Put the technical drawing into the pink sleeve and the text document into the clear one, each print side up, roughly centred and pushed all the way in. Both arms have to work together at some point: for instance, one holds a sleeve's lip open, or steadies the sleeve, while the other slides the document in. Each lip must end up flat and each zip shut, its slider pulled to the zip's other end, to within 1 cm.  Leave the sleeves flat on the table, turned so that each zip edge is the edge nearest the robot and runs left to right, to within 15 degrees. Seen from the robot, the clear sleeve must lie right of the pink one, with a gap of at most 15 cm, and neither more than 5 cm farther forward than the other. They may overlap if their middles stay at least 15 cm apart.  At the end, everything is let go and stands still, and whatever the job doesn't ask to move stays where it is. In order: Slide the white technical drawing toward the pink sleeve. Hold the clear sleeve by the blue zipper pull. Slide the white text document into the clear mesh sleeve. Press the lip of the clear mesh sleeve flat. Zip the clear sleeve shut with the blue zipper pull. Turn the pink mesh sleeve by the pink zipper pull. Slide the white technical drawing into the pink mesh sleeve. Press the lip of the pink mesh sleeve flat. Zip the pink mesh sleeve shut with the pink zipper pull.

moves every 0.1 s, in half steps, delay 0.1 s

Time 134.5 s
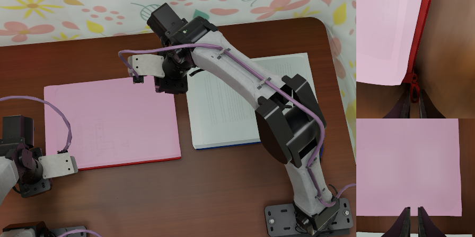C575 R485733331462591486491511599007 L412754280493600496534499406008

R515446514521484510500 L496498504
R513444513519488512493 L498498504
R511444513519490512493 L500498504
R505444513517492514500 L502498504
R502446514515494514500
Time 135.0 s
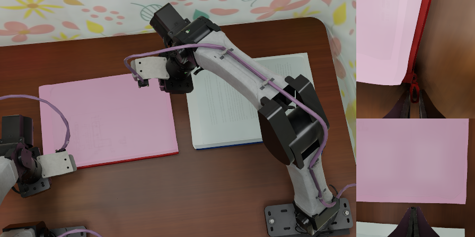C575 R487733332464593488485507599000 L412753281492600496537500407008

R498446514513496513500
R498446514512498515500
R498446514510500515500
R498446514510500515500
R495448511511500513500
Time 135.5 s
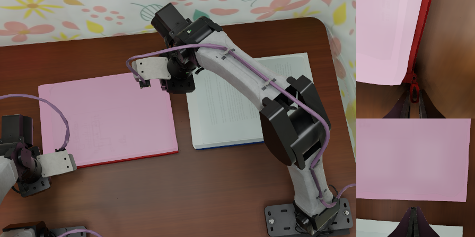C575 R488731332464593490483505598000 L411753281492600497537500407008

R493462505507498511500
R492482499503498508500
R492498497
R494504497
hold
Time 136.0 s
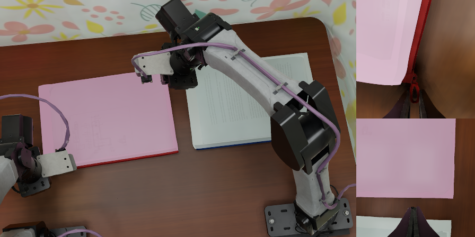C575 R488726333459591492483501598000 L411753281492600497537500407008

hold
hold
hold
hold
R500506500 L500498500500502500506
R498510502
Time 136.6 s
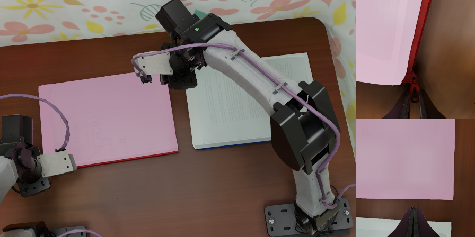C575 R487726333459591492483500598000 L411753281492600497537500407008

R494520501 L500496500500502500517
R492530503 L500496500500500500517
R489540505 L500496500500500500515
R487546505 L500498498500500500505
R485554504
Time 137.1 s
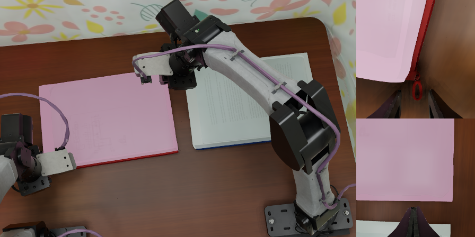C575 R487728334457590494483498598000 L411753282492600497537501407028

R484562502494500495500
R482566500495500493500 L500498496
R482564500494502495500 L500496496500500498500
R484560502496502496500 L500494498506500487500
R486560502496502496500 L500492498509502477500
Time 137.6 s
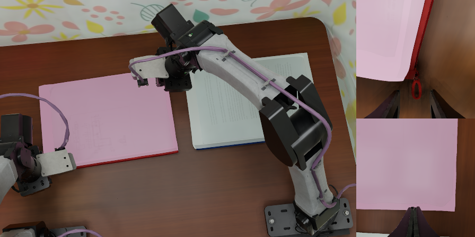C575 R484734334458590493482499598000 L411752282493600498537501407028

R488564503496502496500 L500494498512504465500
R490570499494502495500 L506498497515508455500
R494570497494504495500 L510500497516510449500
R496568498494504495500 L516500498518512448500
R496554498496502496500 L522502498515514459500
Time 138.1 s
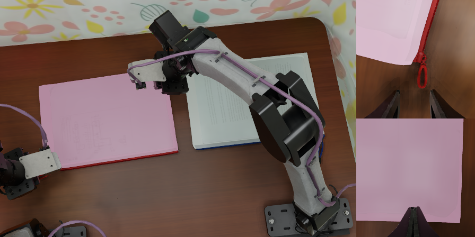C575 R483743335458590493482499598000 L408751281516598507542500409028

R496550500 L522498502517516460500
R496548498 L519496506519514458500
R498546496496502496500 L514496504514508465500
R501548494495502493500 L515498506513508471500
R499548494495502493500 L516500504513508475500
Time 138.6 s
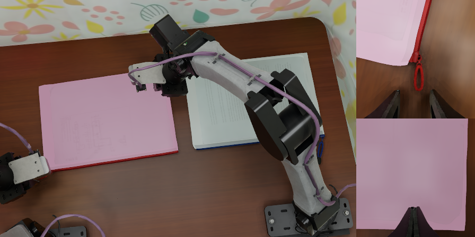C575 R483746335457590494482498598000 L409751281535593513537499407028

R499546494495502493500 L514502502510506479500
R501542494495502493500 L512506501506504485500
R503538492495502493500 L512510503505504489500
R503536492495502493500 L510510503503502492500
R503534492495502493500 L508510503503502494500
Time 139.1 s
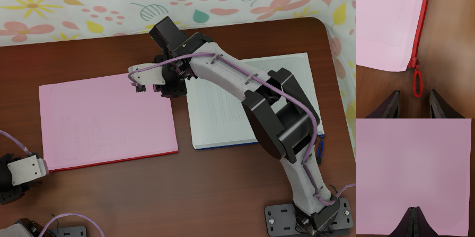C575 R482748336457590494482498598000 L410753281542590515535499406028

R503534492495502493500 L506506501505500494500
R503534492495502493500 L508506499503500494500
R503530494495502493500 L510506497501500494500
R502518496 L510506497501500494500
R502514498 L512504497501500492500
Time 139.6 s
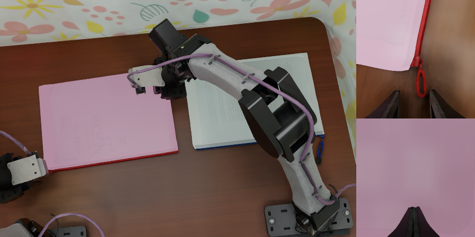C575 R482750335458590492482500598000 L409753282541590516535501406028

R502512498 L513506495499500492500
R502512498 L511504495499500494500
R502512498 L509502495
R504512498 L504502496
R502512498 L502502496
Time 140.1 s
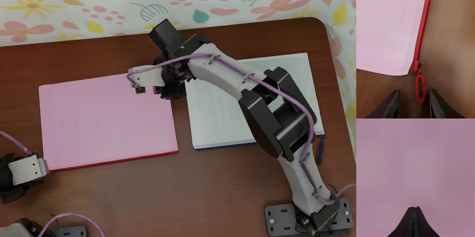C575 R482750335458590492483500599000 L411753282544588517535500406028

R502512498 L500502496
R504512498 L500502496
R502512498 L500502496
R502512498 L500502496
R502512498 L500502496
R504512498 L500502496
R504512498 L500502496
R504512498 L500502496
R504512498 L500502496498500500471
R504512498 L500502496498500500471
R504512496 L498502496498500502488
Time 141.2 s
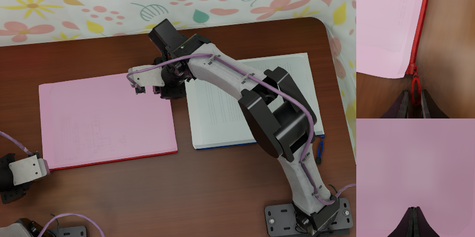C575 R482750335458590493483500599000 L411753282545588517535500406010

R504512496 L498502496498500502492
R504512496 L498502496498500502492
R504512496 L498502496498500502492
R504512496 L498502496
R504512496 L498502496
R504512496
R504512496
R504512496
R504512496
R504512496
R504512496
R504512496 L498500498497500508492
R504512496 L498498498494500513492
R504512496 L498492498489500529492
R506512497 L496488500485500541492
R506512497 L496486500483500546492
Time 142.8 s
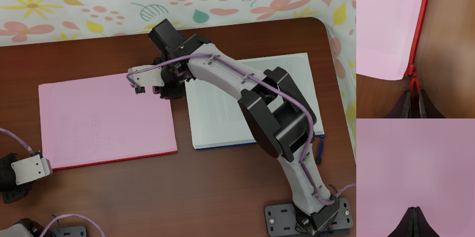C575 R482750335458590493483500599000 L411753282535593514536500407008

R506512497 L494486499480500548492
R506512497 L496484500480500548492
R506512497 L496482502480500550492
R506512497 L494480501480498552492
R506512497 L494480501482498550492
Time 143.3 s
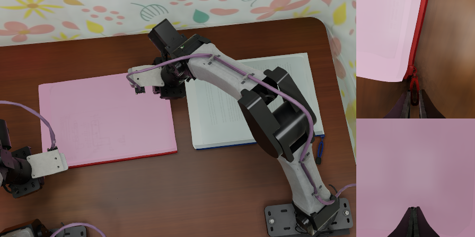C575 R482750335458590493483500599000 L412751282508600503535500406008

R506512497 L504482500485498543492
R506512497 L512482503488498533492
R506512497 L538484506492498519492
R506512497 L559486509495498509492
R506512497 L581488513
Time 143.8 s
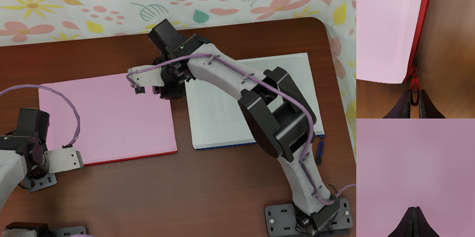C575 R482750335458590492483500599000 L417749283483598494535501406008

R506512499 L593488517
R506512499 L591488516
R506512499 L595488517501498494492
R506512499 L599490517501498492492
R506512499 L600490519503498490492
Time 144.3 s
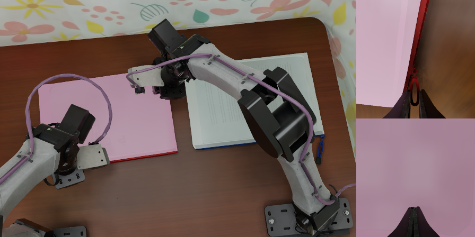C575 R482750335458590492483500598000 L432749285479598493535501406008

R506512499 L604490520503498488492
R506512499 L608488520501498488492
R506512499 L606488520501498488492
R506512499 L610488521501498488492
R506512499 L614488521502498486492
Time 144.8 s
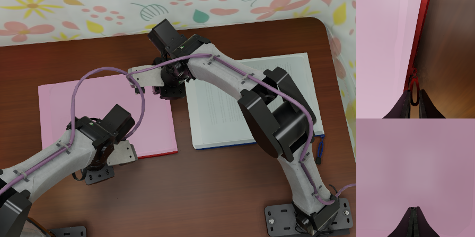C575 R482750335458590492483500598000 L448749287478597493535502406008

R506512499 L612488521502498486492
R506512499 L614488521502498486492
R506512499 L616488521502498486492
R506512499 L614488521502498486492
R506512499 L618488521502498484492
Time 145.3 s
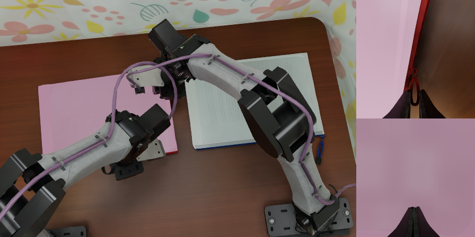C575 R482750335458590492483500598000 L464749290477597493535502406008

R506512499 L619488519502498484492
R506512499 L615488519502498484492
R506512499 L589488514502498484492
R506512499 L579488513502498484492
R506512499 L573488512502500486492
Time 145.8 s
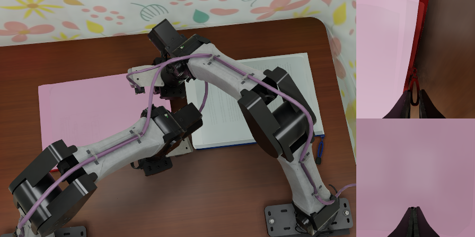C575 R482750335458590492483500598000 L477749292478597493535502406008

R506512499 L575488513502500486492
R506512499 L571488512502500486492
R506512499 L563488511502500486492
R506512499 L553488510502500486492
R506512499 L551488508502500486492
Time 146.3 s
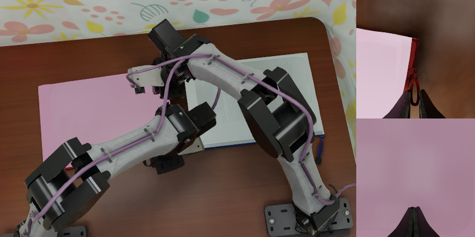C575 R482750335458590492483500598000 L484749293478597493535501406008

R506512499 L549488508501500488492
R506512499 L553488510501500488492
R506512499 L553488508502500486492
R506512499 L549488508502500486492
R506512499 L545488507502500486492
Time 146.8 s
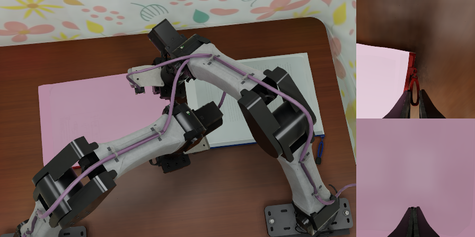C575 R482750335458590492483500598000 L487749294478597493535501407008

R506512499 L542488507501500488492
R506512499 L540488506501500488492
R506512499 L538488506501500488492
R506512499 L536488506501500488492
R506512499 L536488506502500486492
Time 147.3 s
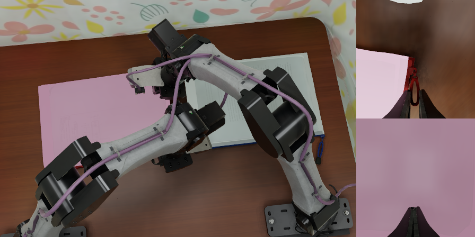C575 R481750335458590492483500598000 L489749294479597493536501407008

R506512499 L532490506503500488492
R506512499 L524492503503500490492
R506514499 L516492502503500492492
R508514497 L514494502
R508514497 L510494501
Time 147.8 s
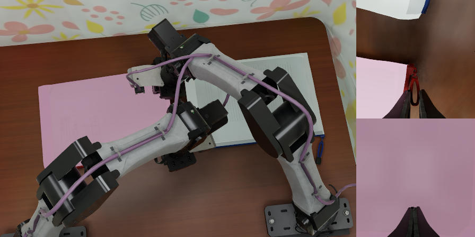C575 R481750335457590492483500598000 L491749294481598493536500407008

R508514497 L508494501
R508514499 L508492501
R508514497 L506492501
R508514497 L506494501
R508514499 L506494501
R508514499 L506494501
R508514497 L506494501
R508514497 L504494500
R508514497 L504494500
R508514497 L504494500
R508514497 L504494500
R508514497 L504496500
R508514497 L502498500500502498514
R508514499
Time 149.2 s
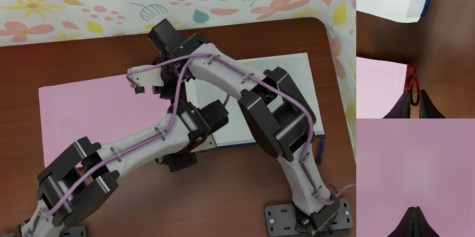C575 R481750335457590492483500598000 L492748294483598493536500407009

R508514499 L500502500500500500526
R508512499 L480514502497494508515
R508512499 L464528502494492515508
R508512499 L458530501494490517500
R506512499 L456530501494490519500
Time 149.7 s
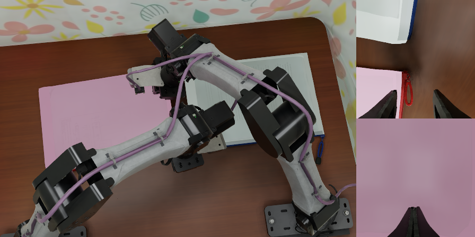C575 R481750335458590492483500598000 L498745294491600496531499405035

R508512499 L456530499494490519500
R506510499 L456518499494490519500
R506506499 L460506499496490518500
R504490498 L460480499496490516500
R500474500 L462454500496490514500
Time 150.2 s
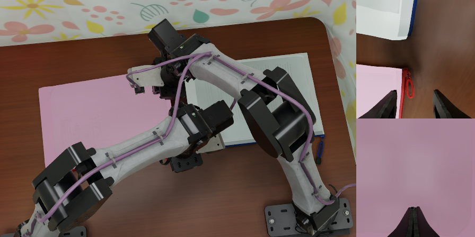C575 R481750335458590492483500598000 L496745293489599495532499405035

R502448502500502498514 L435438503501486508506
R506422503502502498506 L409430504504480502506
R524412503504508500509 L385442501504476502511
R540402504506514505500 L381462499502476504508
R554394506507520507505 L388482495502478504500
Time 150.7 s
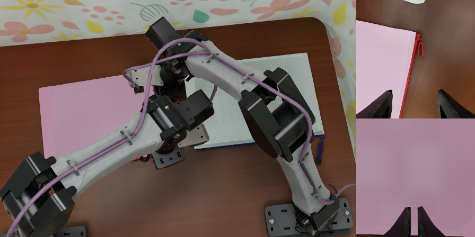C575 R483747333461591490484504599008 L485732295493600497539500408046

R545410507507516507500 L418498495499484506500
R555420510508520505516 L422494497502486504507
R566428505506522505516 L421490501502486502507
R581426499506528505508 L401488499502482500500
R560426507509522507500 L424490499502486500500
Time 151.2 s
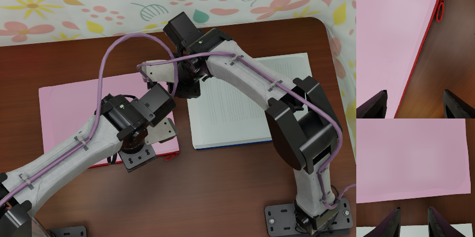C575 R494737332460591494496505600026 L467727294496600498550501414054

R559422509511522507515 L426490498502488500508
R562426507509524507515 L422492495500488502508
R578426501508528505509 L406492493500484500500
R562432505509522505500 L424494493498486502500
R562432503509522505515 L427494488498488502508
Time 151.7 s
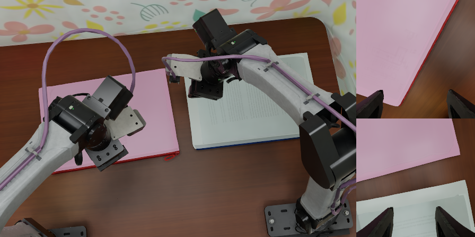C575 R505729332458591501510504599041 L455722296500600504558503419062

R567434497508522505515 L423496487496490500508
R581432493506526505508 L407492483494486499500
R565436497508522505500 L427494486494488499500
R565436497508522505516 L434494482494492499507
R567438492506522503516 L428498482492492497507
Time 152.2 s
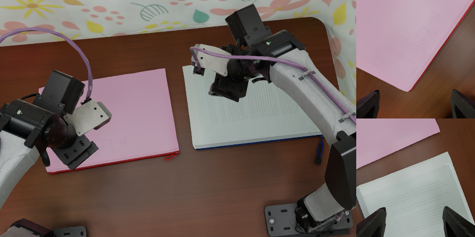C575 R517721332457590509524502597059 L441717297503600509565504424071

R580436487504526502508 L411494482492486495500
R565442491506522503500 L434496482492490497500
R564444489506520503514 L440496479492494497508
R560450487504518502514 L444496482492496495508
R562450485504518502508 L435492487495490493505
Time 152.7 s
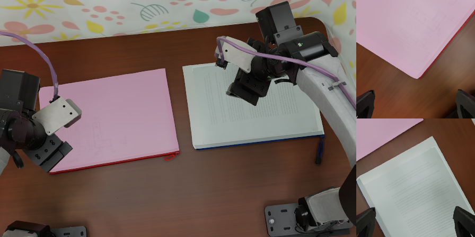C575 R530713332459590515538502593084 L426713296506599510572503431084

R558450486506518503500 L443490488497492494500
R540456486506512503500 L465492492497498494500
R528464487506508503505 L475492493497500494500
R521468488506506503505 L479494494496498496500
R519468492506506503500 L477496493496496496500
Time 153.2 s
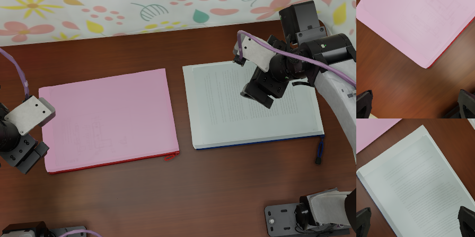C575 R537710331460590517545503589089 L417711295508599512575502434084

R517466492508506503500 L479498494494496495500
R517466494508504503500 L481498494494496495500
R515464496510504503500 L483498494494496495500
R515464496510504503500 L485500494494496495500
R512464497512504503500 L489504495494496495500
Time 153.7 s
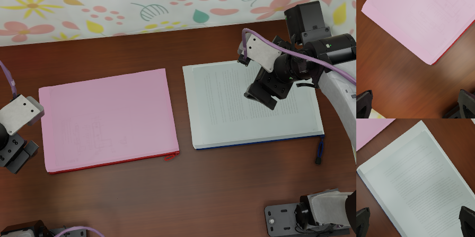C575 R539710330461590517547504588089 L413709295508599514576503435084

R510464497512502503500 L492506495494496495500
R508466497512502503500 L494506495492496495500
R508468497510502503500 L494506495492496495500
R508468499510502503500 L496506496492496495500
R508470499510502503500 L498508496492498495500
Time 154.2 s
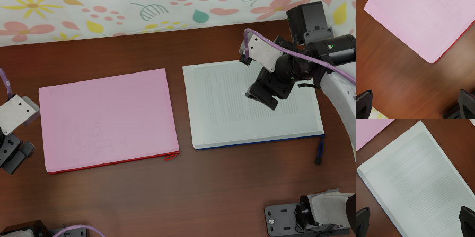C575 R539709330461590518548503588089 L411708295509599514577503436084

R506472499510502503500 L498508496492498495500
R502480500506500503500 L498508496492496497500
R500490500 L498508496494496497500
R498498502 L500504498
R496498504
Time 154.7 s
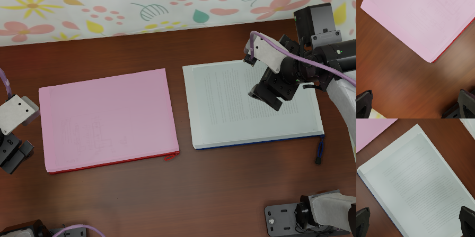C575 R540705330460589522549500587089 L411709295510599512577500436084

R496498504
R496500504
hold
hold
hold
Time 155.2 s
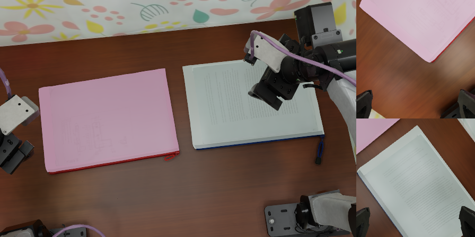C575 R540705330460589522549500587089 L411709295510599512577499436084

hold
hold
hold
hold
hold
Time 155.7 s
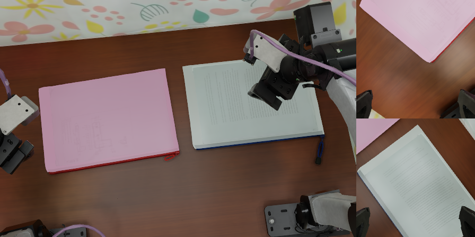C575 R540705330460589521549501587089 L411709295510599512577499437084

hold
hold
hold
hold
hold
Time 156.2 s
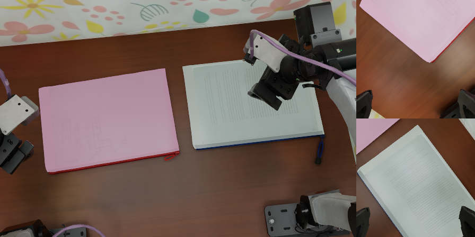C575 R540705330460589521549501587089 L411709295510599512577499437084

hold
hold
hold
hold
hold
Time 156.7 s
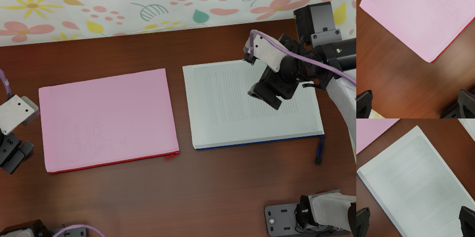C575 R540705330460589522549501587089 L411709295510599512577499437084

done
